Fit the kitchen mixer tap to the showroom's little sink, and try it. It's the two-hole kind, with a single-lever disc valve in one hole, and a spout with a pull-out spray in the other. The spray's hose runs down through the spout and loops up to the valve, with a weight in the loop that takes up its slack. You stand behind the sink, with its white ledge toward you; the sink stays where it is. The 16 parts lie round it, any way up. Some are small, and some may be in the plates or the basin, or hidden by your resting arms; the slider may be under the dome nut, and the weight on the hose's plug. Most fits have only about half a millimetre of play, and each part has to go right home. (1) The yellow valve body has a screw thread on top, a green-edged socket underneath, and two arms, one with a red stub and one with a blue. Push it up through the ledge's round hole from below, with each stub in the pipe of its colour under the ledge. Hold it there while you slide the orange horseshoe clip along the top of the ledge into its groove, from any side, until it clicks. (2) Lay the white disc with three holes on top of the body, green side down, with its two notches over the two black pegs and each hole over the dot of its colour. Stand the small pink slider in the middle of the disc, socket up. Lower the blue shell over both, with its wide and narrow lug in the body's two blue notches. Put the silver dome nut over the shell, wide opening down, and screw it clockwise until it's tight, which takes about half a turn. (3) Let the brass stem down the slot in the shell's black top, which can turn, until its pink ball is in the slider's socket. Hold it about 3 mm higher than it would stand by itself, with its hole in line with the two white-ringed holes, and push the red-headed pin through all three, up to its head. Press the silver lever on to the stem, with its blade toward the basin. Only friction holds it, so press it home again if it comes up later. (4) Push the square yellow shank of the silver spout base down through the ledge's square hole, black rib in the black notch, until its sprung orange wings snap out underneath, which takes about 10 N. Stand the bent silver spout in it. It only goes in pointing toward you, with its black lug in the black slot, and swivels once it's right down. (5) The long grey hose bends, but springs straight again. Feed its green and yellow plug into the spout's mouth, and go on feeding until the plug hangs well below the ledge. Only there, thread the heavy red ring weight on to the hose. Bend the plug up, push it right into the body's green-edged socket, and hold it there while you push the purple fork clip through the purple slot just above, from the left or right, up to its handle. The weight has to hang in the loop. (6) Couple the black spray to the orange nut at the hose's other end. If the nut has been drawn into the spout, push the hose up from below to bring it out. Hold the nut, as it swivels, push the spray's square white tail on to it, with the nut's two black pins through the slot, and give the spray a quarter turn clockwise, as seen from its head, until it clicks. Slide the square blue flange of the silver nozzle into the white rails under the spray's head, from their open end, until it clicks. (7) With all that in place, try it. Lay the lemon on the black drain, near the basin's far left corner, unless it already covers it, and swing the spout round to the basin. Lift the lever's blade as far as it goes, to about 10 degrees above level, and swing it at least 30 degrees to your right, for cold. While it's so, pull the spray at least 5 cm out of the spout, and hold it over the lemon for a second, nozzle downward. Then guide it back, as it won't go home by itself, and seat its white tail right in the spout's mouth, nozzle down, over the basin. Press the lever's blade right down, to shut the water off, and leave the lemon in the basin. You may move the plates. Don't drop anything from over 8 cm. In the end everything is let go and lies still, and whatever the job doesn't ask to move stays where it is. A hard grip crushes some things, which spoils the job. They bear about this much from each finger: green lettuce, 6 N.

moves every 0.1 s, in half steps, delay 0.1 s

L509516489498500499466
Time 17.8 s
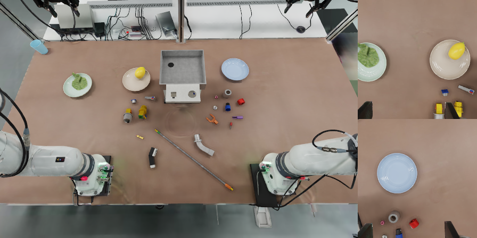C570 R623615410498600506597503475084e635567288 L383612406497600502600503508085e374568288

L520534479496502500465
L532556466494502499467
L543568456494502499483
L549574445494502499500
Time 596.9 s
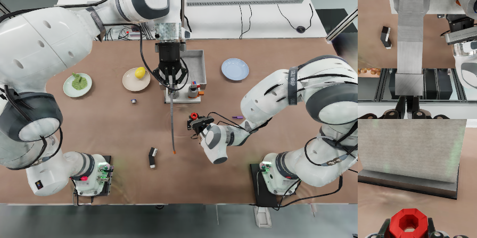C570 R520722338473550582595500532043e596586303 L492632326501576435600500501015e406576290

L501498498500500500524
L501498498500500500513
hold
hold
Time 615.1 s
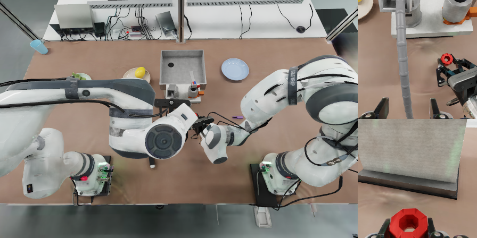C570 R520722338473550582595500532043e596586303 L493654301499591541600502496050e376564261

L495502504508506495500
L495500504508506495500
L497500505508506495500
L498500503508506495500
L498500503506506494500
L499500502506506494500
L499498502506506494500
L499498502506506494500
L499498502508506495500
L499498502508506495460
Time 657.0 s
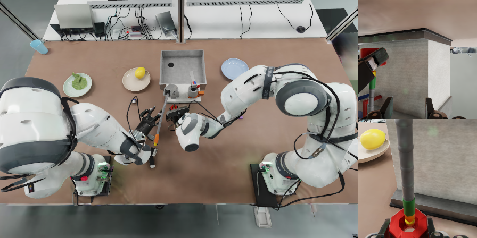C570 R489722351474553581595499531043e588601312 L467705344548510587413499549040e418579276

R508430498507500504490
R514422497508500502490
R519418495510498503490
R525420494511498502490
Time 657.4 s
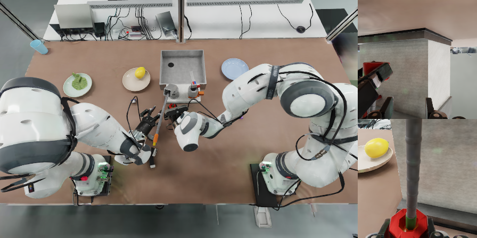C570 R487715351473551582595500531043e589598310 L467705344548510587413499549040e418579276

R529424494511500502490
R533434496509500501490
R532442498507500500490
R531452500507500500490
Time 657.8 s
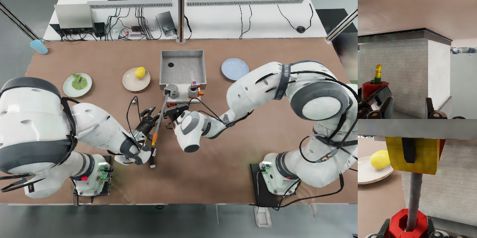C570 R486707350472548583595501532043e591593307 L467705344548510587413499549040e418579276

R528458500507500500490
R526464499
R526468499
R525470501
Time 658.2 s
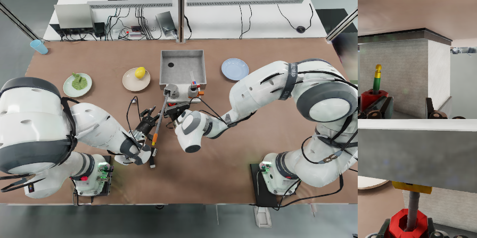C570 R487703350472547584595500532043e593591305 L467705344548510587413499549040e418579276

R525472501
R525474501
R523476500
R523478500
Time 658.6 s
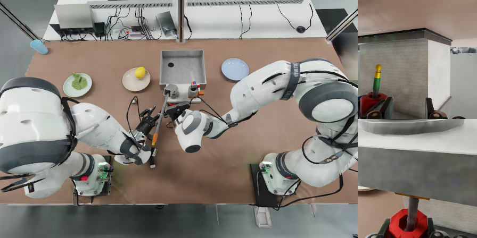C570 R487701350472546584595500532043e593590305 L467705344548510587413499549040e418579276

R523480500
R523480500
R523480500
R522482502
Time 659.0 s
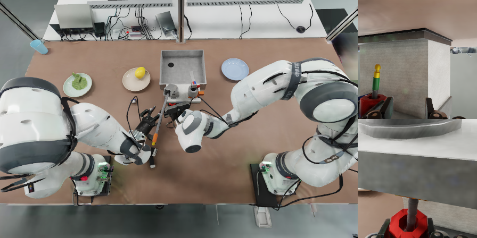C570 R488701350472546584595500532043e594589304 L467705344548510587413499549040e418579276

R516486500
R509492501
R503496499
hold
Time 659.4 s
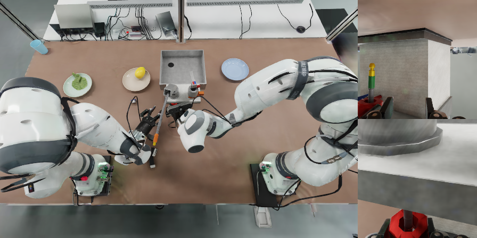C570 R490699350472545585595499532043e596587303 L467705344548510587413499549040e418579276

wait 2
L516502500
L533504499
L556508496
L569510495
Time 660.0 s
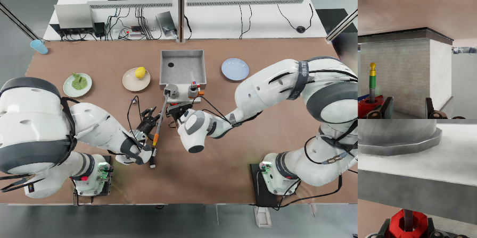C570 R490699350472545585595499532043e596587303 L469705344548510587413499549040e418579276

L558514493
L552520494
L544526496
L534530497
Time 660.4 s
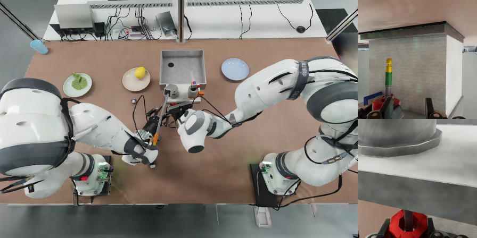C570 R490698350472545585595499532043e596587303 L478703343548510587413500549040e419579275

L533532496
L528532496
L524532496
L523532497
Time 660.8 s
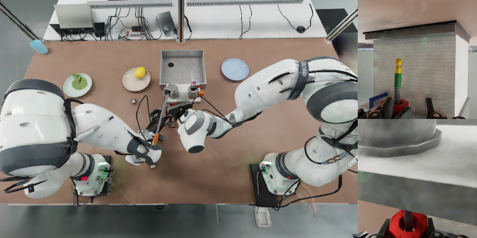C570 R490698350472545585595499532043e596587303 L482703343548510587413500549040e420580275

L523532497
L520530498
L520530498
L517530499
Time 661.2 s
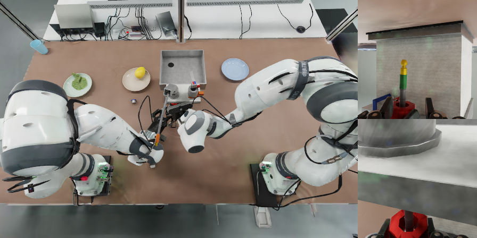C570 R490698350472545585595499532043e596587303 L485703343548510587413500549040e421581275

L515530498
L511530497
L511530497
L508528498
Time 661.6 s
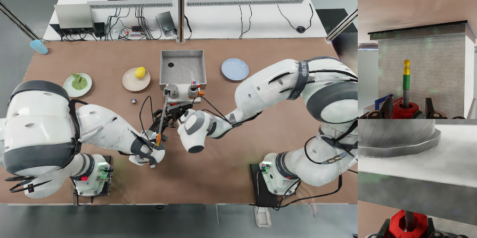C570 R490698350472545585595499532043e596587303 L486704343548510587413500549040e421581275

L505528499
L505528499
L504528498
L504528498
L504528498
L504528498
L504528498
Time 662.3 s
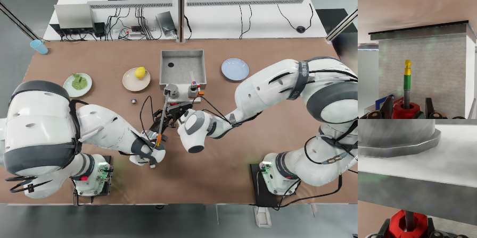C570 R490698350472545585595499532043e596587303 L486704343548510587413500549040e422582275

L505526499
L504518500
L502508501
hold
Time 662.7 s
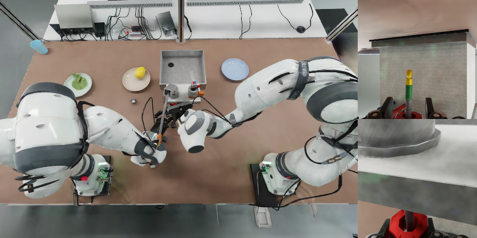C570 R490698350472545585595499532043e596587303 L487708342548511587413498549040e424584276

L499494502
L499492502
L499492502
L499492502
L497492501
L497492501
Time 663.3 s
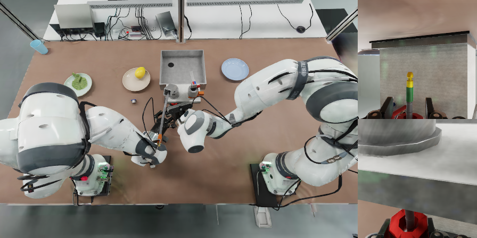C570 R490699350472545585595500531043e596587303 L487708342548511587413498549040e425584276

L497494501
L497496501
L497496501
L497498498
L497498498
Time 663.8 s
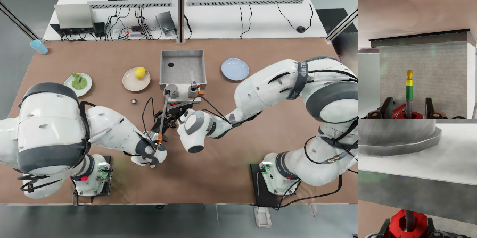C570 R490699350472545585595500531043e596587303 L488707343548510587413498549040e425584276

L497498498
L497498498
L502500508
L509502517
L513504524
L515506530
L513508529
L512510531
L513510529
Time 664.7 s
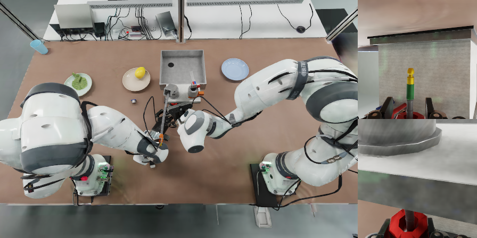C570 R490699350472545585595500531043e596587303 L489707344547509588412499548040e426585276

L511510525
L512510523496504502500
L512510523496506502500
L513510522496506502500
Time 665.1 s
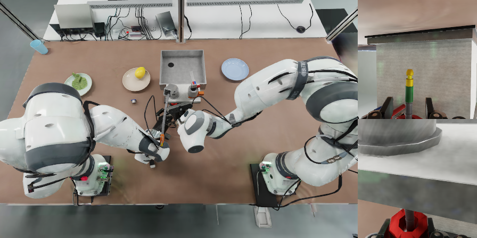C570 R490699350472545585595500532043e596587303 L490707346547508588412499547040e427586277

L512512523496506502500
L511512521496504502500
L509512520496504502500
L509512517495504504500
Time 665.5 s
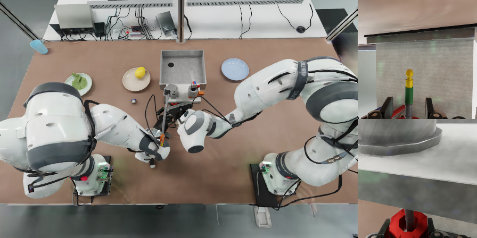C570 R490699350472545585595500532043e596587303 L490707348547508588412499547040e427586277

L508512514495506504500
L508510514495506504500
L508510514496506502500
L505510515496504502500
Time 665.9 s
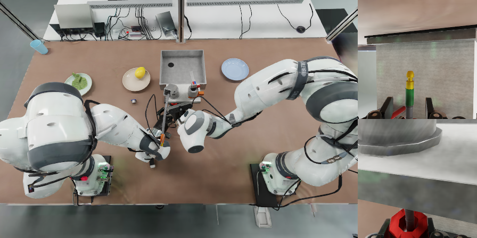C570 R490699350472545585595500532043e596587303 L491707348547508588412499547040e427586278

L506510513496504502500
L506510513496504502500
L506508513496504502500
L506508513496504502500
L503508514
L504508512
